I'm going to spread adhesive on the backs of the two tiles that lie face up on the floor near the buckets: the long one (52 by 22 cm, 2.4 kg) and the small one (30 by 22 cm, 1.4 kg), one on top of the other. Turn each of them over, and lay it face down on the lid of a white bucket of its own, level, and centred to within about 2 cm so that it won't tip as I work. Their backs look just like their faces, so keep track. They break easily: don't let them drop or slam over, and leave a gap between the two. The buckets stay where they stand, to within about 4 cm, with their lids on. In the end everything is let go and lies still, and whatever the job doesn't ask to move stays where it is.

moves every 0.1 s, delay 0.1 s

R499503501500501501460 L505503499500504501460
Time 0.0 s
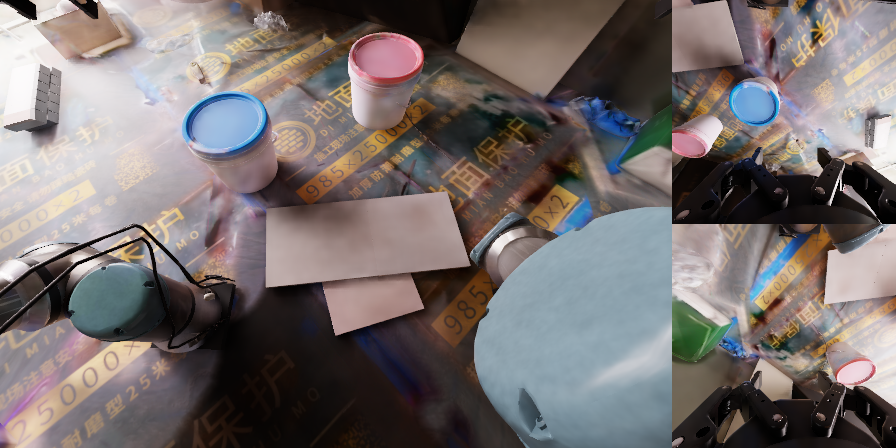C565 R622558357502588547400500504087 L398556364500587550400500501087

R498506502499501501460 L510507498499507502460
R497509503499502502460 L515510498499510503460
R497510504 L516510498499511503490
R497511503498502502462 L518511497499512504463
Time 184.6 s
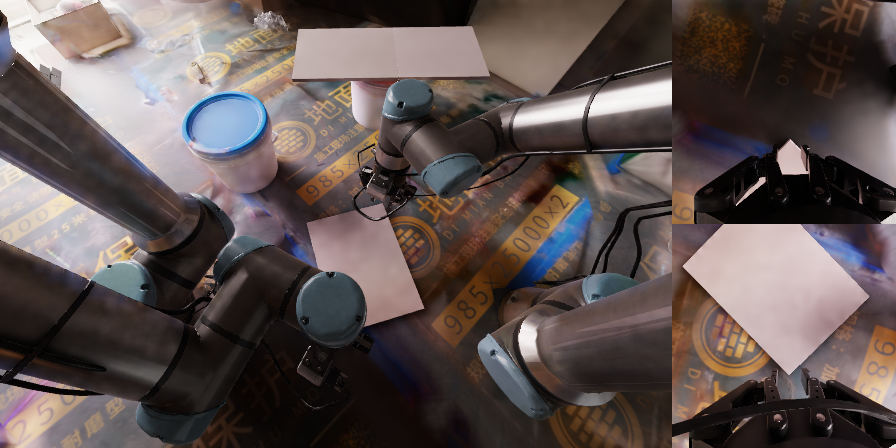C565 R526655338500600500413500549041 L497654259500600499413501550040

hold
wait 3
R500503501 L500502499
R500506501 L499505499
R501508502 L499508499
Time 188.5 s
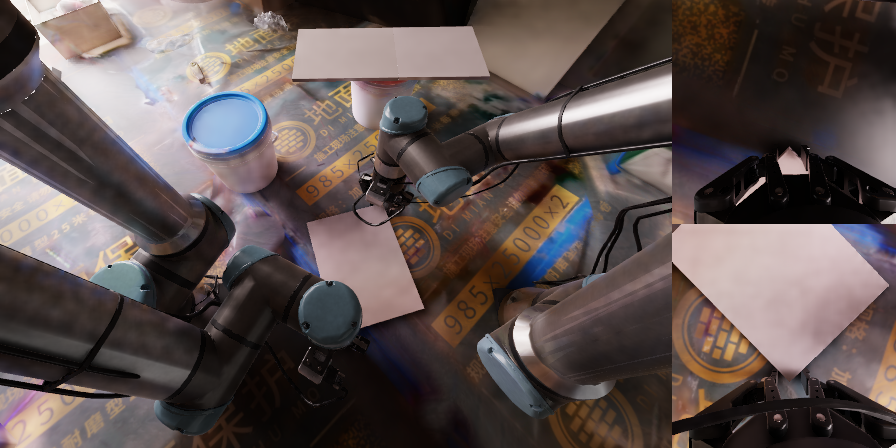C565 R527663339500600500413500550041 L496663259500600499413500550040

R499501496 L502500502
R499501495 L501500502
R499501495 L501500503
R499501495 L501500503
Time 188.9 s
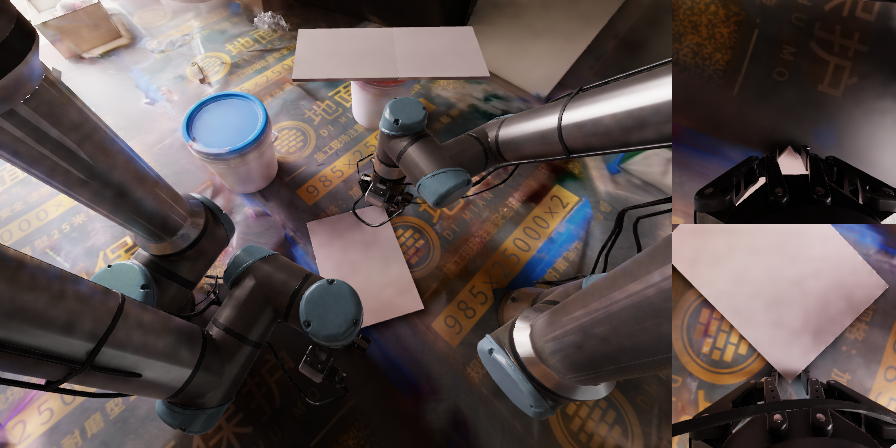C565 R526663339500600500413500550041 L496663259500600499413500550040

R499501495 L501500502
R499501495 L501500502
R499501495 L501500502
R499501495 L501500502
R499501495 L501500502
R499501495 L501500502
R499501495 L501500502
R499501495 L501500502
R499501495 L501500502
R499501495 L501500502
R500501495 L501500503
R500501495 L501500503
R499501496 L501500502
R499502496 L500500502
R499501497 L500499502
R499500497 L501498502
R499498497 L501496502
R499496497 L501495502
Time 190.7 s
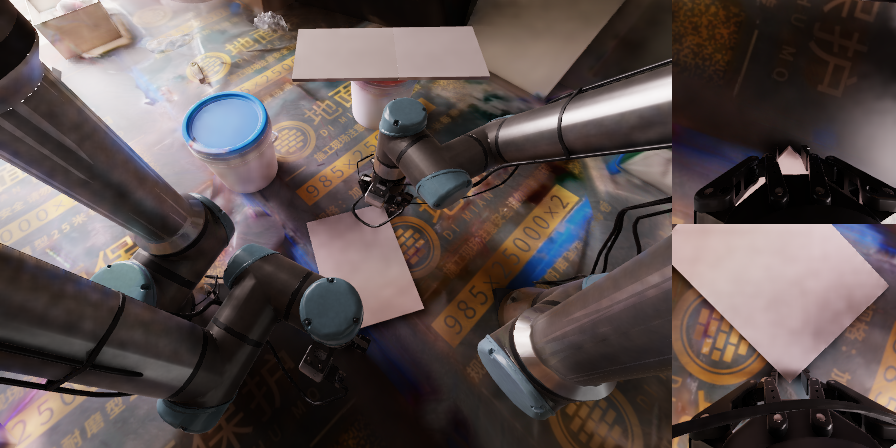C565 R526663339500600501413500550041 L496663259500600499413500550040

R499497497 L501495502
R499497497 L502496502
R499498497 L502497502
R499499497 L502498502
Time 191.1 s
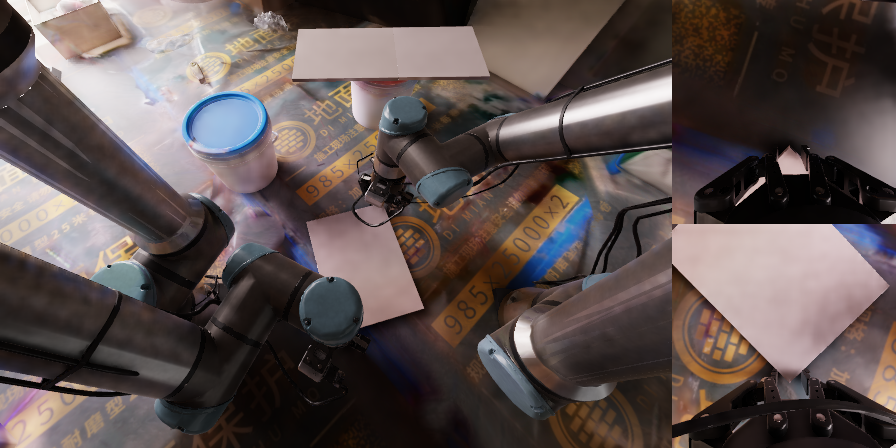C565 R526663339500600500413500550041 L496662259500600499413500550040

R499499497 L502499502
R499500497 L502499502
R499500497 L502499502
R499500497 L502499502
R499500497 L502499502
R499500497 L502499502
R499500497 L502499502
R499500497 L502499502
R499500497 L502499502
R499500496 L502499502
R499500496 L502498502
R499499496 L502498502
R499499496 L502498503
R499499495 L502498503
R499499495 L502498503
R499500495 L502498503
R499500494 L502498503
R499500494 L502498503
R499500494 L502498503
R499501494 L502498503
R499501494 L502498503
R499501495 L502499503
R499501495 L502499503
R499501495 L502499503
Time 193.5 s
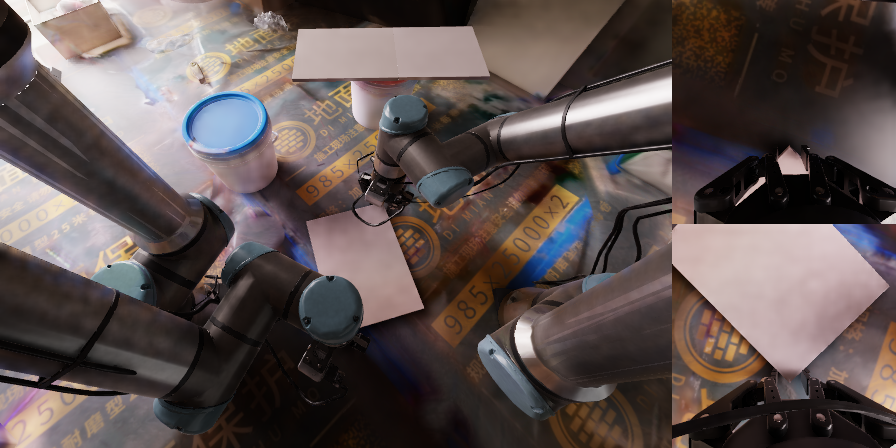C565 R526662339500600501413500550041 L496662259499600498413500550040

R499501495 L502499503
R499501495 L502499503
R499501495 L502499503
R499501495 L502499503
R499501495 L502499503
R499501495 L502499503
R501499499499501500500 L501497507502501500500
R503498503499502500500 L500496512502502500500
R505497507499504500500 L498495518501503500500
R506496511499505501500 L497494523501504499500
R507495514499505501500 L497494525501505499500
R506496512499505501500 L496494524501505499500
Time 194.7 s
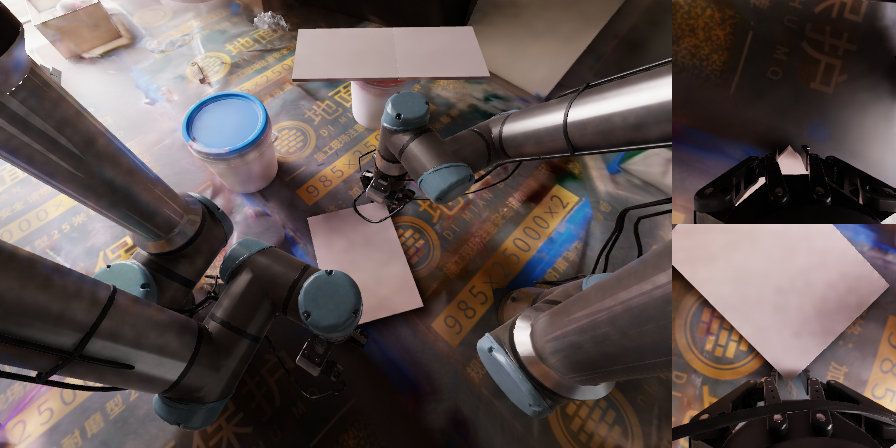C565 R528661341500600501415500552041 L495661262499600499415500552041

R506496512499505501500 L495495524501505499500
R506496512499505500500 L495496525501505499500
R506497512499505500500 L494496525501505499500
R505497513499505500500 L494497526501505500500
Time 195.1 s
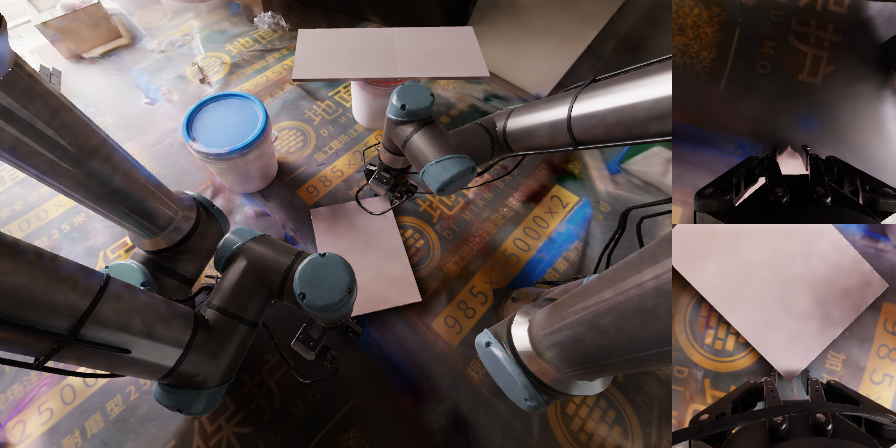C565 R530660345500600500417500556041 L494660267499600499417500556041

R506498513499505500500 L494497526501506500500
R505499510499505500500 L495497523501505500500
R504500509499505500500 L494497522501505499500
R504500509499505500500 L493497522501505499500
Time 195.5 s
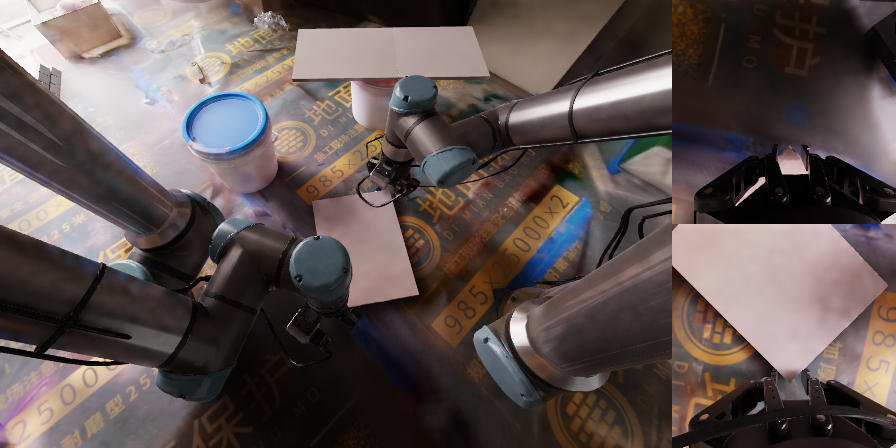C565 R531659349500600501420500560041 L492659273499600499420500560041

R504500509499505500500 L493498523501505499500
R504500510499506501500 L492498524501505499500
R504500511499506501500 L492498525501506499500
R503500510499506501500 L492498525501506499500
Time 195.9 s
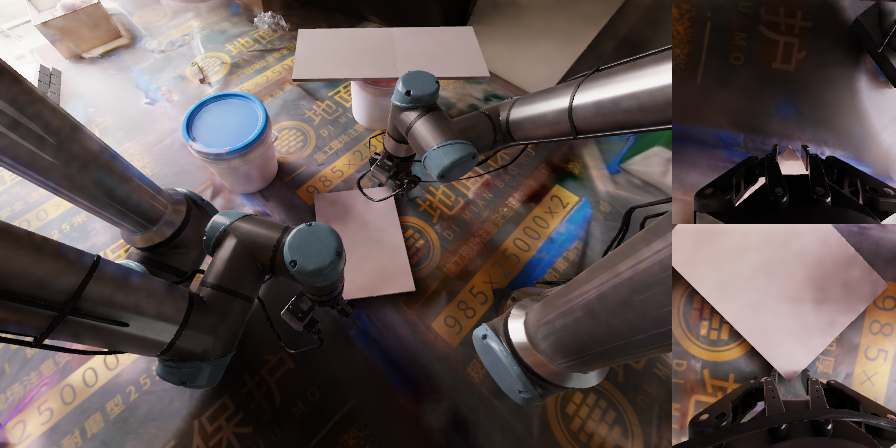C565 R533659351500600500423500563041 L490659277499600499423500563041

R502500510499506501500 L491498525501506499500
R501500509499506500500 L490498524501506499500
R501500508499506500500 L490498524501506499500
R500500508499506500500 L489498524501506499500
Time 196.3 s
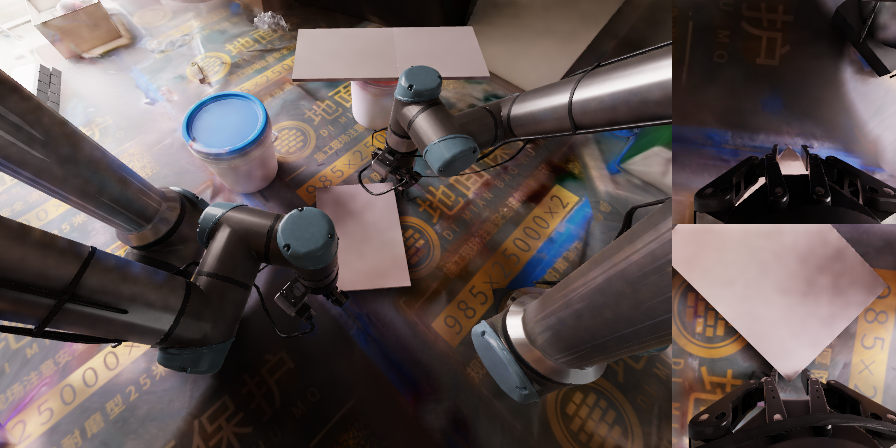C565 R534659354500600500426500567041 L487659282499600499426500567041

R500500508499506500500 L489498524501506499500
R500500508499506500500 L490498523501506499500
R500500507499506501500 L490498523501506499500
R499500507499506501500 L489498523501506499500
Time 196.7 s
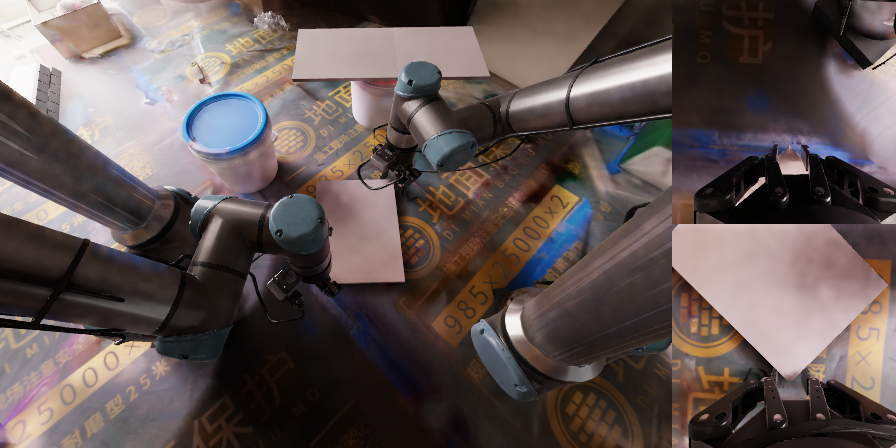C565 R534659357500600500430500571041 L484659287499600499430500571041

R499500506499506501500 L489498523501506499500
R498500506499506501500 L488498523501506499500
R498500506499506501500 L488498523501506499500
R497500505499506500500 L488498522501506499500
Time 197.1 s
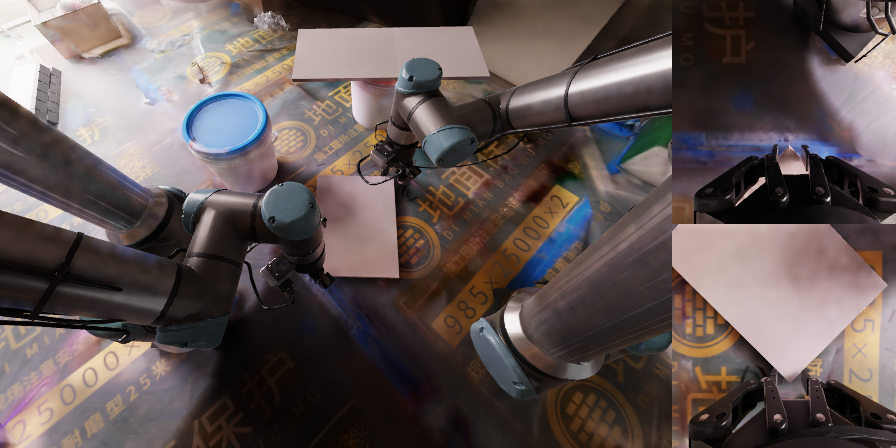C565 R535659359500600500434500575041 L481659292499600499433500575041

R497500505499506500500 L488497522501506499500
R496500504499506500500 L488497522501506499500
R496501504499506500500 L488497522501506499500
R496501504499506501500 L488497522501506499500
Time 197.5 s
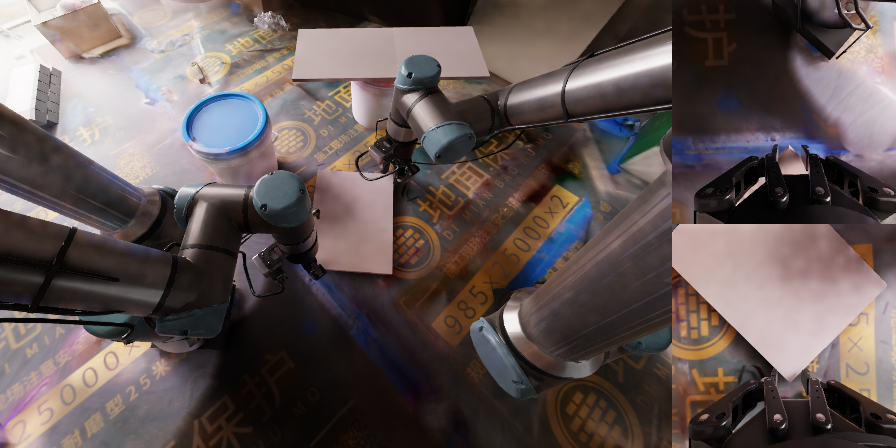C565 R534659361500600500438500579041 L477659298499600499438500578041

R496500504499506501500 L488498522501506499500
R496500504499506501500 L488498522501506499500
R495500503499506501500 L488498522501506499500
R495500503500506501500 L488498522501506499500
